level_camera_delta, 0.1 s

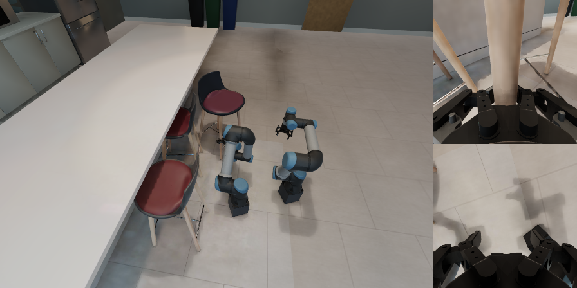R 590 1278 1354, -2 100 0, 88 2 -47, 85. L 32 1491 1549, -59 36 72, 79 8 61, 15. Camera 1746, 0 71 70, 100 0 0

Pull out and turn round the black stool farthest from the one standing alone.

R500500500 L503498500501500500499
